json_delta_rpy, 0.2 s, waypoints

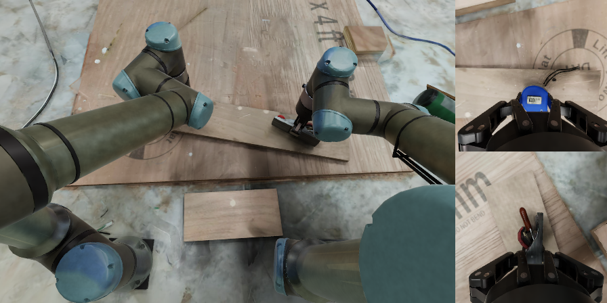R 432 -220 61, 0 0 -100, -88 48 0, 34. L 496 167 56, -1 0 -100, 14 99 0, 59. Camera 73 12 750, 36 0 -93, 2 -100 1

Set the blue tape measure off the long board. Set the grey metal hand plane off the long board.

{"right": {"position": {"x": 1.0, "y": -40.0, "z": 10.0}, "rotation": {"roll": 0.0, "pitch": 0.0, "yaw": -9.7}, "grip": 0.00}, "left": {"position": {"x": -11.0, "y": 39.7, "z": 10.0}, "rotation": {"roll": 0.0, "pitch": -0.6, "yaw": -0.6}, "grip": 0.22}}
